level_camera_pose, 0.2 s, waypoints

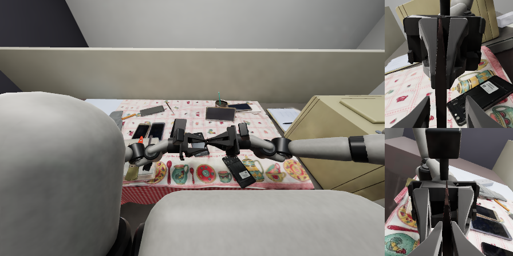R 61 340 277, -100 0 0, 0 -35 94, 8. L 46 367 281, 100 0 1, 1 34 -94, 31. Base. Camera 508, 0 70 71, 100 0 0
R515585319400500500500465594008 L512592320600500501501534406031 B500500500

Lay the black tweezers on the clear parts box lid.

R515585319400500500499465594000 L512592320600500501501534406029
